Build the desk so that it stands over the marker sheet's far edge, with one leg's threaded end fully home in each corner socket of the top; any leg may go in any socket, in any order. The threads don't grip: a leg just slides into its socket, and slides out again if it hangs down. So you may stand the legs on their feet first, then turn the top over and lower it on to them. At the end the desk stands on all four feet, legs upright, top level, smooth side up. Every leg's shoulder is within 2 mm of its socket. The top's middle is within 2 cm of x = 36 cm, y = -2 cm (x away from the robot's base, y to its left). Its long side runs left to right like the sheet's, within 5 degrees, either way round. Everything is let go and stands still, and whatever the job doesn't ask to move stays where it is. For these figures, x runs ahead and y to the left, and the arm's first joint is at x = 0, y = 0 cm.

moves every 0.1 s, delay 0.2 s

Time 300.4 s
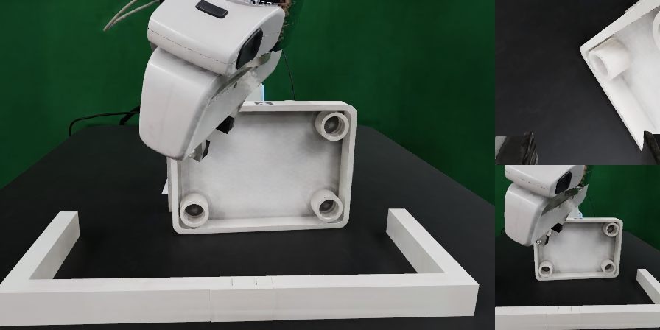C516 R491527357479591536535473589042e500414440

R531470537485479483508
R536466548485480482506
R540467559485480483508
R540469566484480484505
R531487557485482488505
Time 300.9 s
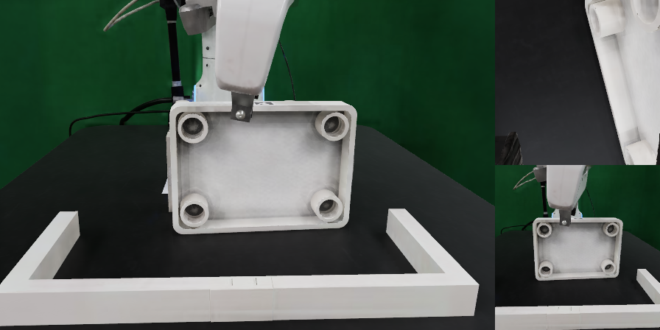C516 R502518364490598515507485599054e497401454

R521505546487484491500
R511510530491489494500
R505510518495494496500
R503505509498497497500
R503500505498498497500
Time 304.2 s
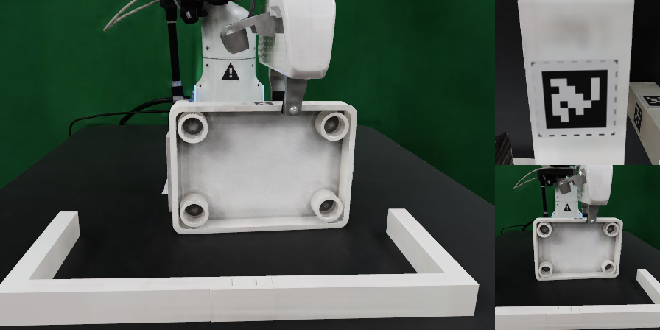C516 R510525381499600500487500599059e496395465

R501503496
R501504496
R501504496
R501504496
R500503497
R500502497
R500501497
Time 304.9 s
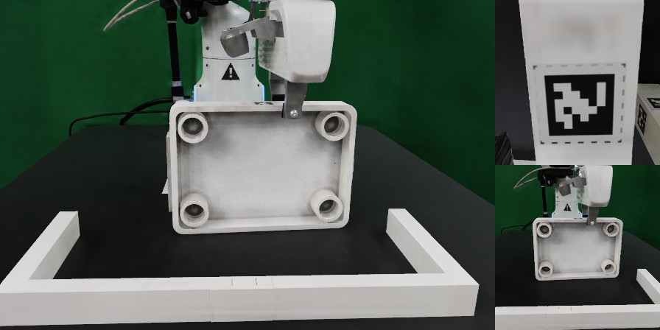C516 R510526380500600499487500599059e496395464

R500500497
R500499497
hold
hold
hold
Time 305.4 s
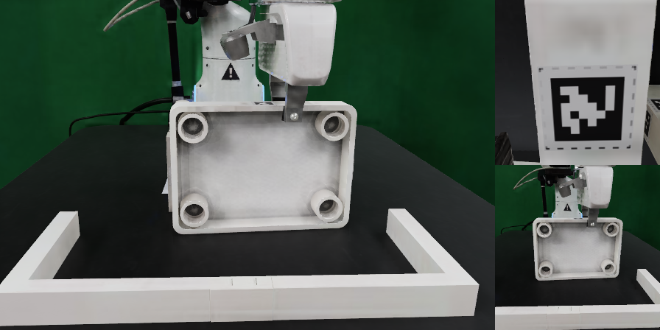C516 R510526380500600499487501599059e496396463

hold
hold
R500500501500500500460
R500500501500500500460
R500500501500500500460
R500500501500500500470
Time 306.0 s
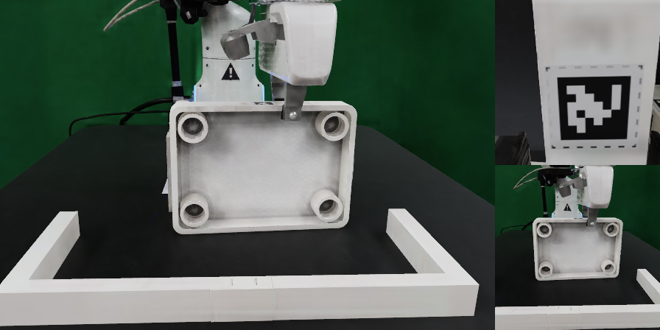C516 R510526379500600499487501599031e496396463

R500500501500500500469
R500500501500500500469
R500484500
R500468500
R501455495507500501490
R501445492512500502490
R503447485518501503490
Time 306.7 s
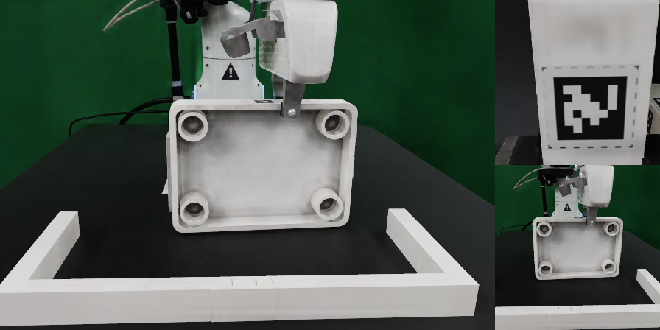C516 R510523379499600501487499599031e496395463

R504455479522502503490
R505462474524502503490
R505468470526502503490
R504471468527501504490
R503472469527501504490
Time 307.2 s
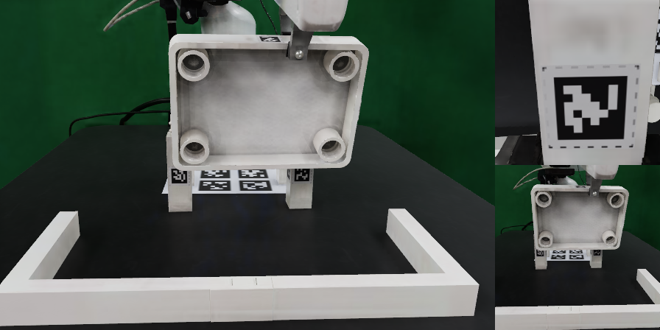C516 R512505375496596528489471595031e496397462

R500476477528502504490
R498479485528502504490
R494489498528502504490
R492497508527502504490
R490508519527502504490
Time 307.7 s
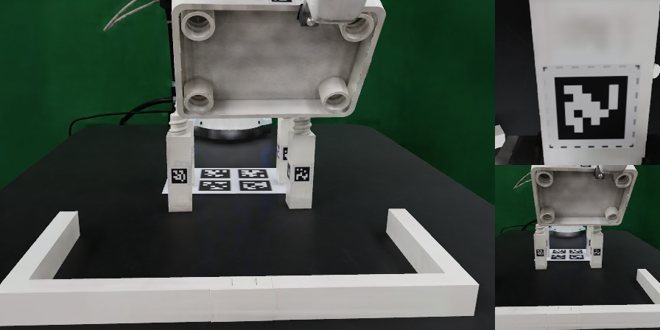C516 R513496370493580560490439579031e499407447

R488514528527502504490
R487520534527502505490
R485523537527501505490
R484523539528501505490
R483524539528500505490
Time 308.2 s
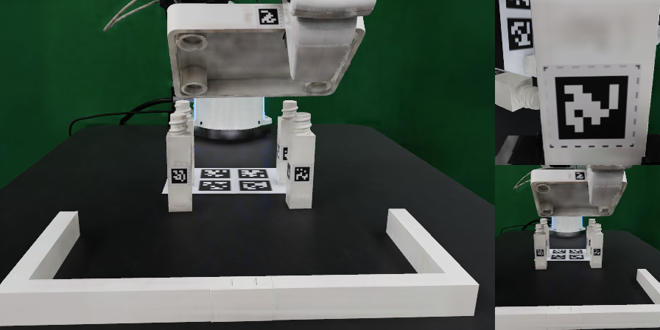C516 R509504382492551586493414550031e500418436

R484525536526500505490
R486526532524500505490
R489524522518500505490
R491521514512500505490
R494512506507499505490
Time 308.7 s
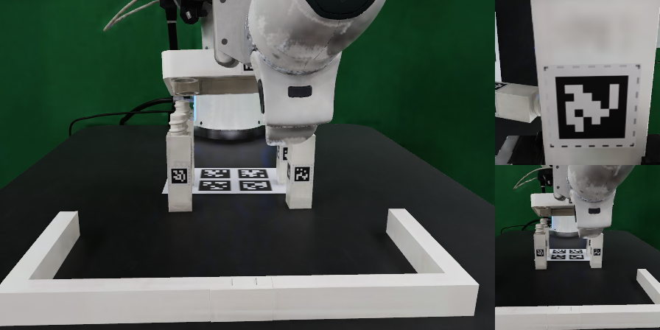C516 R506516394491523597495403523031e500427429

R495504500504499504490
R496500496501499504490
R496499496499499504490
R496499496499499504490
R495499497499499504490
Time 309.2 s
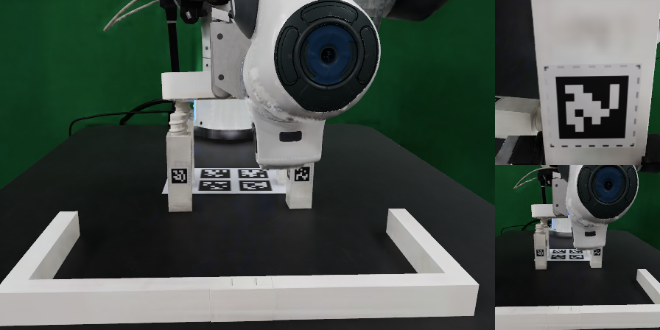C516 R505519396491518598495402518031e500432427

R495499497499499504490
R495499498499499504490
R496499498500499504490
R496499498500499504490
R497499499500499503490
R498499500
R499498501
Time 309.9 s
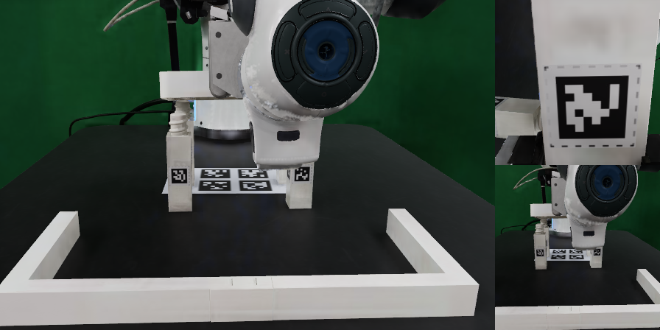C516 R505519395491519598497402519031e500432426

R499498501
R500498501
R500498501
R501498501
R501498501
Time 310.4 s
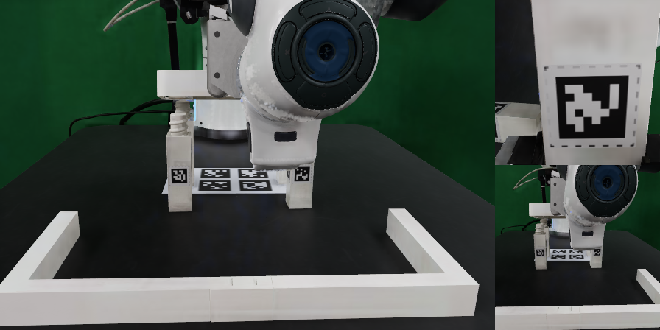C516 R504519395490518598498402518031e500432426

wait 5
R501499500499501500490
hold
hold
hold
hold
R501500500498501500490
R500500499
R500501499497501499490
R501503499497501499490
R500504499497501499490
R500504500
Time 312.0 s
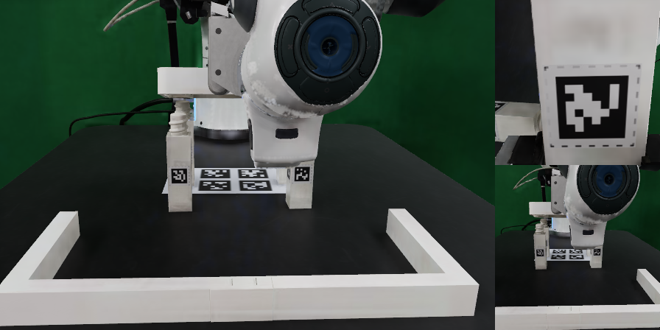C516 R505518394490520598499402520031e500431427

R500505500
R500505500
R500506500498501499490
R500506500
R500506500
R500506500
R500506500
R500506500
R500506500
R500506500
R500506500
R501506500
R501506500
R501506500
R501506500
R501506500
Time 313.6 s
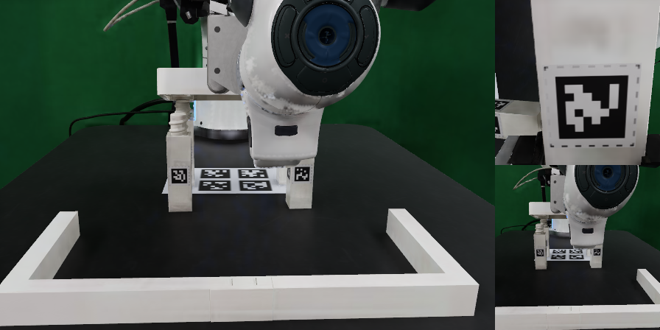C516 R504518394491521597498402521031e500431427

R501506500
R501505500
R501504500500500500490
R501503500501500500490
R501502500502500500490
R501501501
R501501502
R501501503
R501500504
R501500504
R501500504
R501500504
R501500503
R501499503
R501499502
R501498502
R501498501
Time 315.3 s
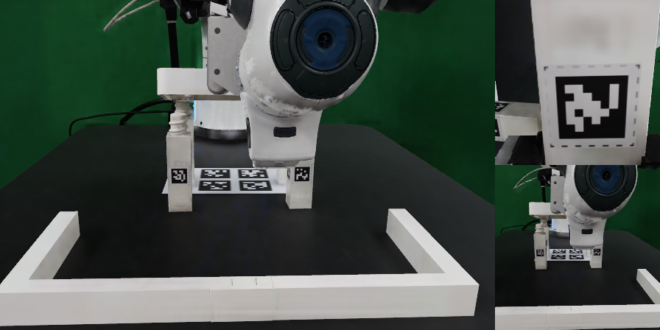C516 R504519395491520597499402520031e500431427

R501498501
R501498500
R501498500
R500498500
R500498500
R500498500
hold
R500498500
R500498500
R500498499
R500498499
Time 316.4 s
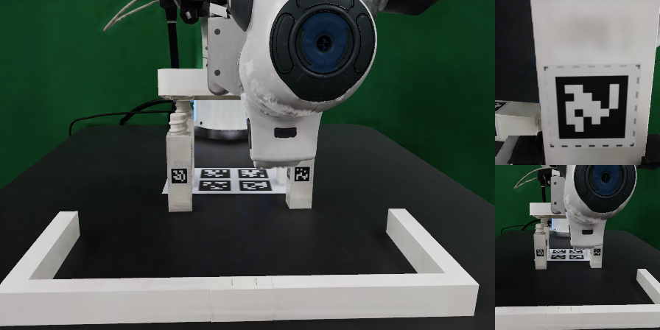C516 R505518395491520598498402520031e500431427

R500498499
R500498499
R500498499
R500498499
R500498499
R500498499
R500498499
R500498499
R500498499
hold
hold
hold
hold
hold
hold
R499501501
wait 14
R499502500
R499503499
R499503498
R499504498499500500490
R499505497
R499506497498500500490
R499506496
R500506496497500500490
R499506496
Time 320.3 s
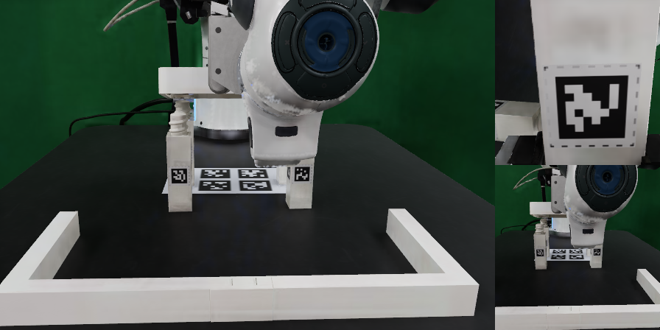C516 R505518395491520598498402520031e500431427

R499506497
R499505497
R499504497
R499504497
R499504497
R499504497
R499504497
R500503498
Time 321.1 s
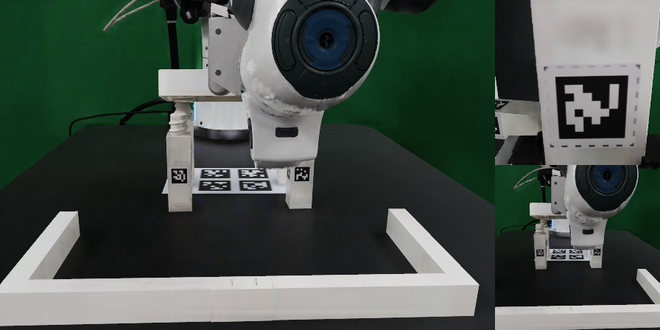C516 R505519395491521597498402521031e500431427

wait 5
R500501499
R500502499502500500490
R500503499
R500504498504500500490
R500504497504500500490
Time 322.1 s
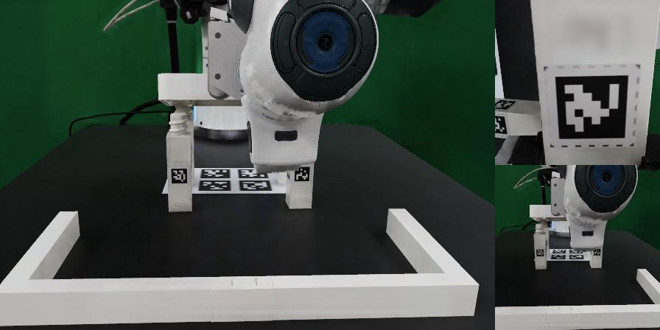C516 R505520395491522597498402522031e500431427

R500503497505500500490
R500503497505500500490
R499503497506499500490
R499503497506499500490
R499502497506499500490
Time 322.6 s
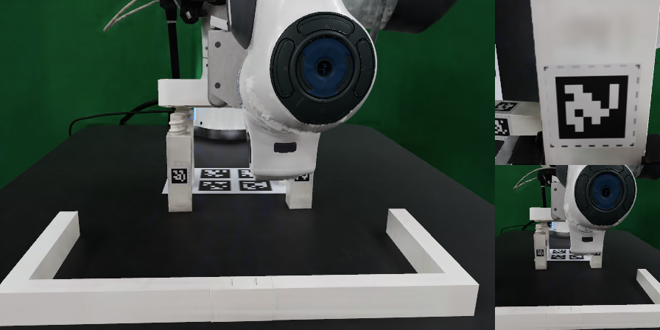C516 R504522395491518598499402518031e500435425

R499501497506499500490
R499500497506499500490
R500499497505499500490
R500498498504499500490
R500498498504499499490
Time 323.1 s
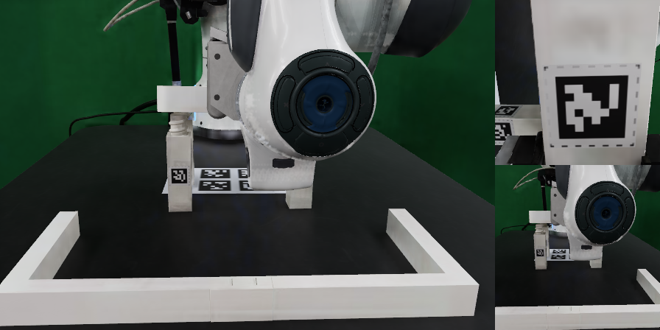C516 R504524395490513599500401513031e500438424

R500496498503499499490
R500496498
R500496498
R500496498
R501497499
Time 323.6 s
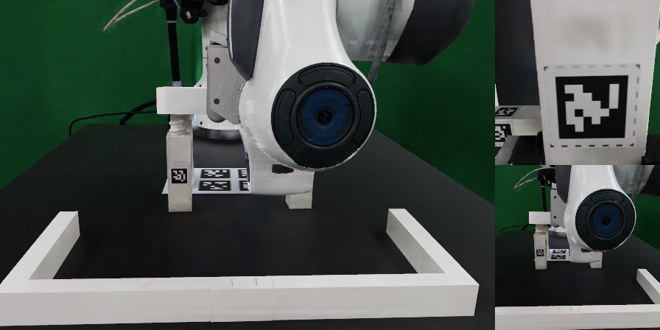C516 R504524394490512599500401512031e501440423

hold
hold
hold
hold
hold
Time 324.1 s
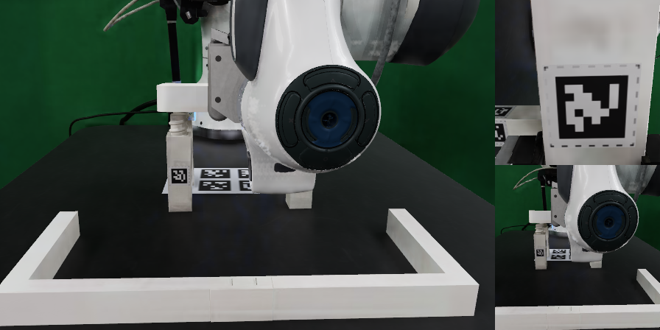C516 R504523394489510599499401510031e500440423

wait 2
R499500499
R500501499499501500490
R500502499
R500503498498501500490
R501504498
R501505498
R502505498497500500490
R502506498
R502506498497500500490
R501506498497500500490
R501506499
R501506499
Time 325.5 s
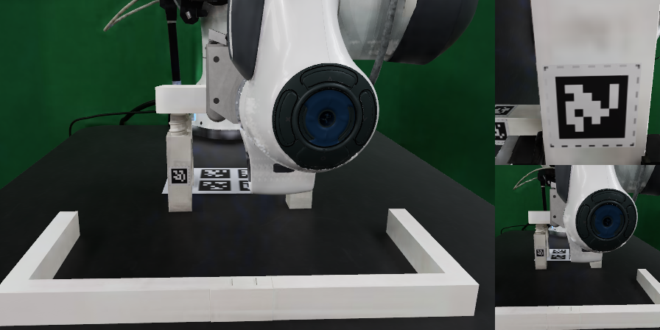C516 R504524393489512599499401511031e500441423

R501506499
R501505499
R501505500
R501506500500500501490
R501506500
R501507500501500501490
R501507500502500501490
R501508500503500501490
R501508500503500501490
R501507500
R501507500
R501506500
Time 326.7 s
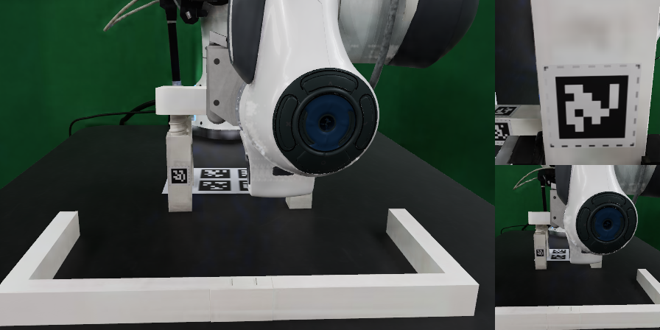C516 R504524393489510599500401510031e500442422

R501506500
R501506500
R501505500
R501505499
R501505499
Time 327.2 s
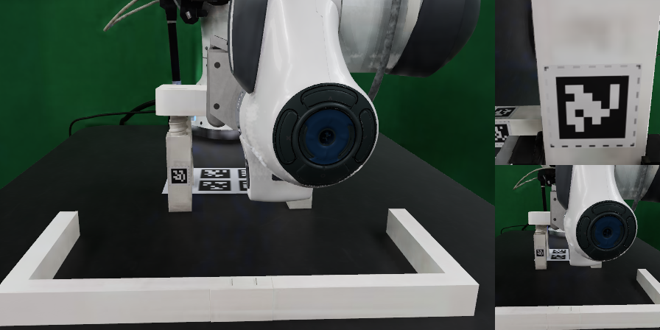C516 R504525393489508599501400508031e500442422

R501505499
R501505500
R501505500
R501505500
R501505500
R501505500
R501505500
R501503500
R501501500
R501500500
R501498500500501498490
R501497500
R501495500
R501495501
R501495502498501498490
R501495502
R501495503498501498490
R501495503498501498490
R501495503498501498490
R501495503498501498490
R501495503498501498490
R501495503498501498490
R501495503
R501496504
R501496504
R501496504
R500496502
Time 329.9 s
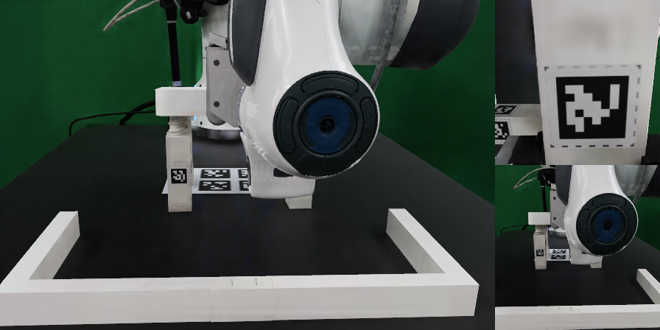C516 R504524393490511599498401511031e500441422

R500495501
R500495500
R500496500
R500496500
R499497500
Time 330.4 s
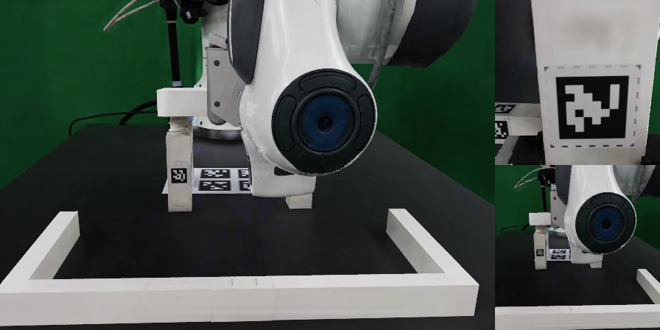C516 R504524394490511599498401511031e500440423

R499497500
hold
hold
hold
hold
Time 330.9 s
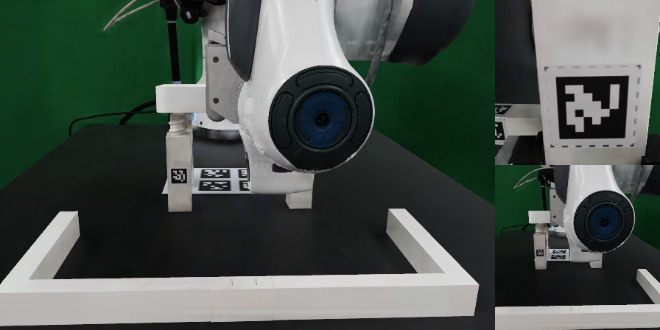C516 R504523394490510599499401510031e500440423

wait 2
R501502499
R501503498
R501503498498500500490
R501504497
R501505497
R500506496
R501506496497499500490
R501507496496499500490
R501507495496499500490
R500507496497499500490
R500506496497499500490
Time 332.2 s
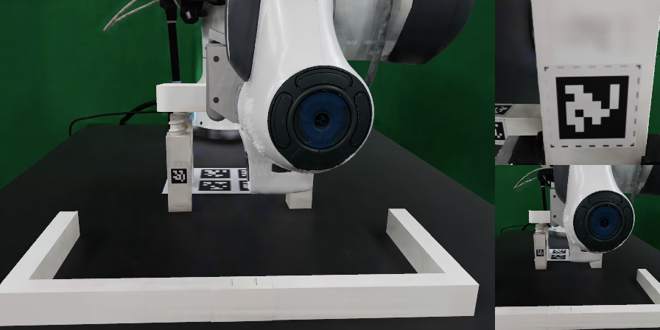C516 R504523394491511599499401511031e500440423

R500506496
R500506496
R500506496
R500505497499499500490
R500504498
R500504498502499500490
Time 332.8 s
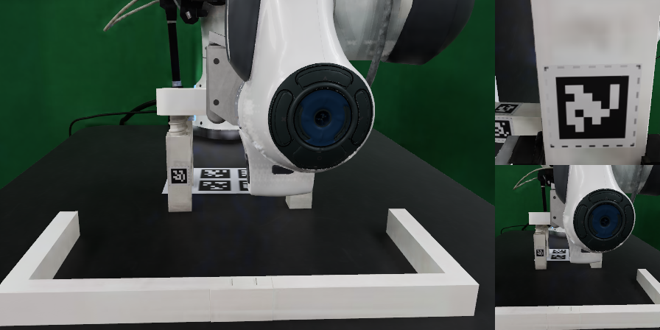C516 R504524394491512599499401512031e500440423

R500505498
R500505498503499500490
R500506498504499500490
R500506498504499500490
R500505498504499500490
R500505498504499500490
R500505499503499500490
R500505499
R500505499
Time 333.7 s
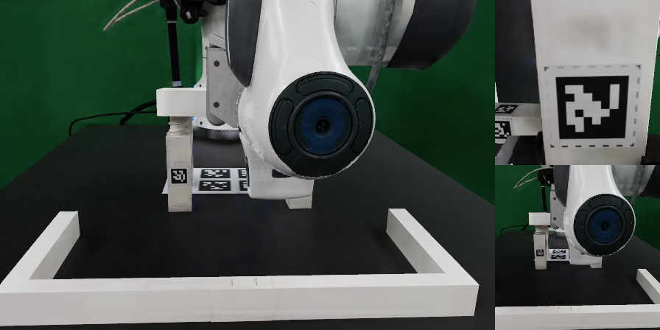C516 R504525393490510599500400510031e500442422

R500504499
R500504500
R500504500
hold
R499496500
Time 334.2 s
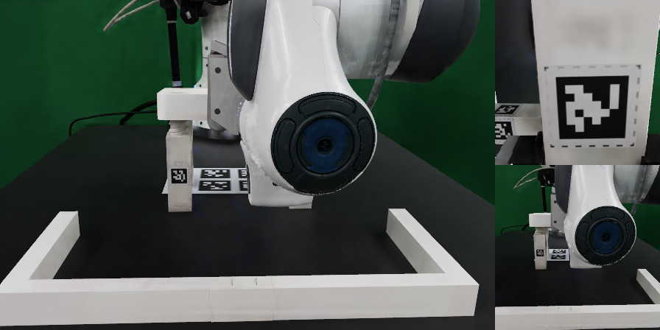C516 R504527393490508599500400508031e500444421

R498493499
R498493499
R498493500
R498494501
R499495502
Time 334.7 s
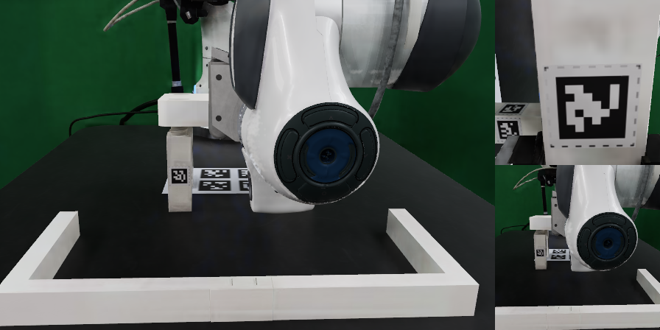C516 R504527393490509599499400509031e500445421

R499496503
R499498504
R499499504
R499500504
R499500504
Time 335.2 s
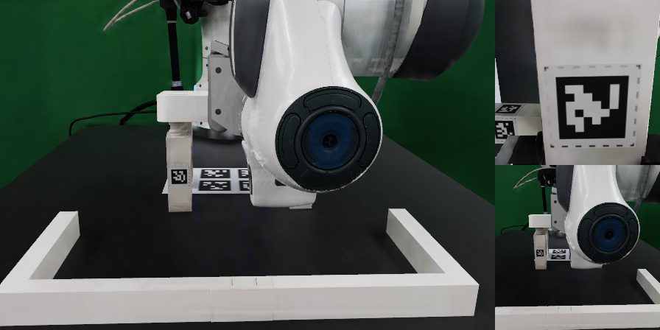C516 R504526392490510599499400510031e500444421

R499500503
hold
hold
hold
hold
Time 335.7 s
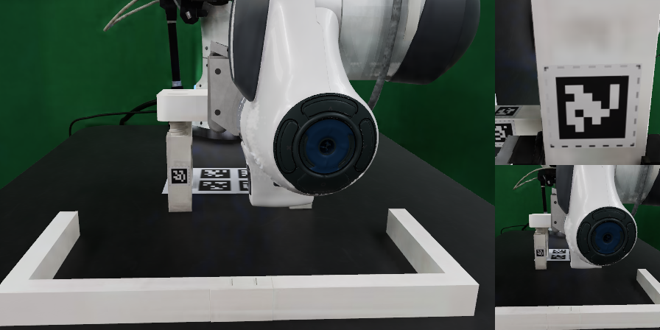C516 R504526393490508599500400508031e500444421

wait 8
R501502499502500500490
R501504499
R501506499504501500490
R501508499505501500490
R501510499506501500490
R501510498506501500490
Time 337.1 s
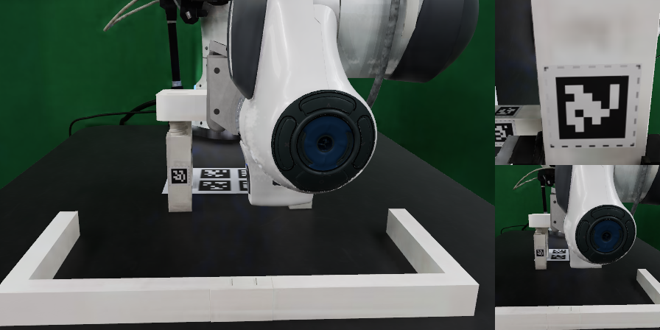C516 R504526393490508599500400508031e500444421

R502510497507502500490
R503509495507502500490
R503508493506502500490
R503508492504502500490
R504507492503502500490
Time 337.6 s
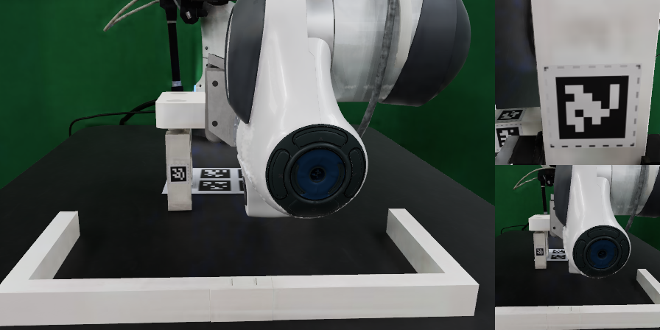C516 R503529395490503599500400503031e500447421

R504506493503501500490
R504505493
R504505494
R504505494
R504505494
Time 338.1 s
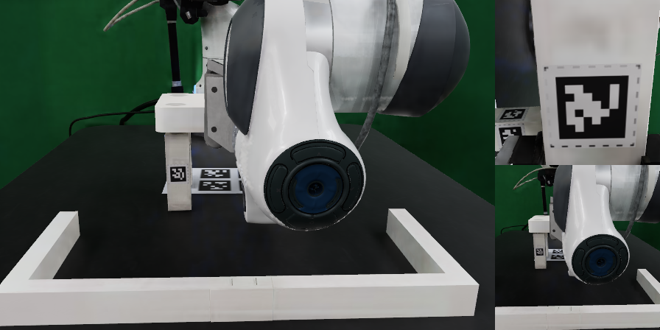C516 R503529395490503599500400503031e500449420

R504505494
R504504493
R504502494
R504501495
R503500498
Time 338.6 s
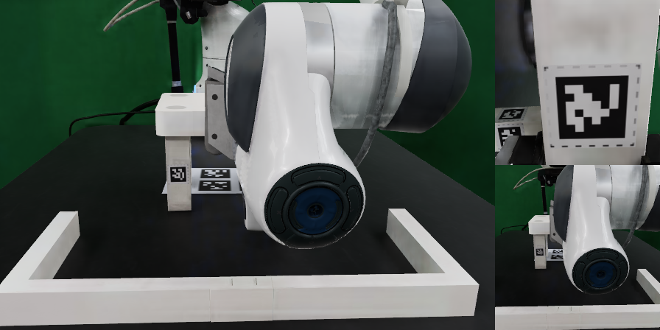C516 R504531393490499600500400499031e500452419

R502500500
hold
hold
hold
hold
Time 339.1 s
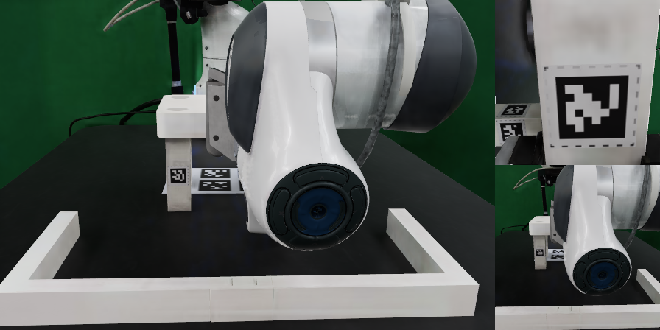C516 R504531393491500600500400500031e500453419

hold
R501501501499501500523
R501501501499501500523
R500500501499500500520
R498499501
R498498501
R498498501
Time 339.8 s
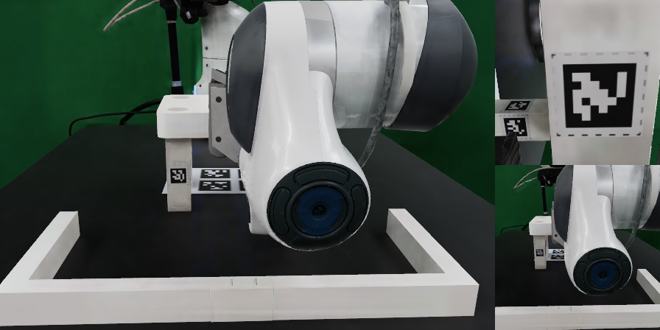C516 R505531393492501600500400501053e500453419

R498498501
R498498495
R499498489499500500500
R501497479496500500500
R502496470494499500500
R503493465491499499500
R504490464490499499500
R503489469491499499500
R503488475492499499500
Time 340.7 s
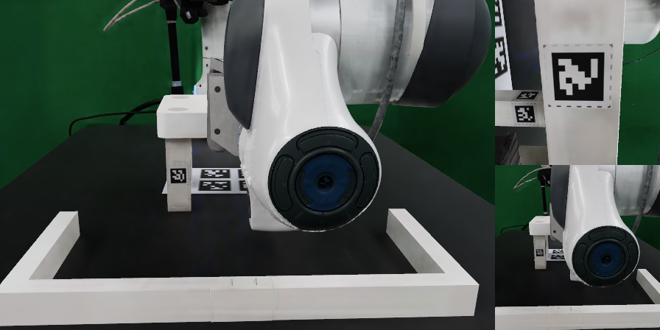C516 R506528384492512599499401512053e500454419

R502492484496499499500
R501496491
R501498495
R500499497
R500499498
